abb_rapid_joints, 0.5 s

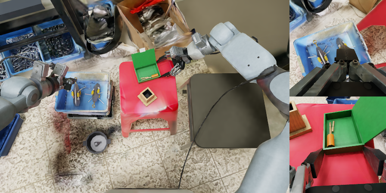R joints 35 62 -102 56 82 19 -71, 555 -47 430, -18 79 -58, 97 22 0, 68. L joints 90 38 -30 -110 -117 18 3, 506 309 440, 48 -25 -84, -38 -92 6, 0. Camera 154 3 1285, 31 1 -95, 0 -100 -1
T_ROB_R: MoveAbsJ [35.0,61.6,-101.8,55.8,82.0,19.1,-70.6], vmax, fine, tool0;
T_ROB_R: g_MoveTo 68.4;
T_ROB_L: MoveAbsJ [89.6,38.3,-29.9,-110.3,-117.3,18.4,3.4], vmax, fine, tool0;
T_ROB_L: g_MoveTo 0.0;

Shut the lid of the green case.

T_ROB_R: MoveAbsJ [35.0,61.7,-101.8,55.7,82.0,18.9,-70.6], vmax, fine, tool0;
T_ROB_R: g_MoveTo 49.6;
T_ROB_L: MoveAbsJ [99.8,38.7,-38.3,-99.8,-101.8,9.8,23.1], vmax, fine, tool0;
